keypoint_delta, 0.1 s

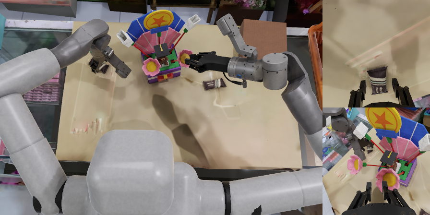R 84 765 400, -77 50 40, 61 36 71, 21. L -248 1009 504, -15 98 10, -55 0 -83, 52. Camera 1040, -1 95 31, 100 1 0

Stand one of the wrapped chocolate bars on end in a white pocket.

R500500500497498497503502503 L498512502501500499500500499
